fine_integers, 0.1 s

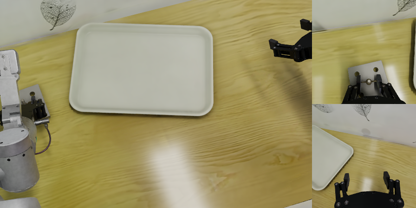R 455 -315 168, 76 25 -60, 29 -96 -3, 71. L 535 207 35, 70 1 -72, -7 -100 -7, 32. Camera 120 55 885, 36 -12 -92, -30 -95 0
45510,-31486,16838,-26451,-3723,-13211,7060,53484,20655,3490,-28672,1367,-11641,3223

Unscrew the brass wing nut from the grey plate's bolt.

45347,-31227,16737,-26193,-4080,-13123,6020,53462,20782,4063,-28748,1710,-11658,2165
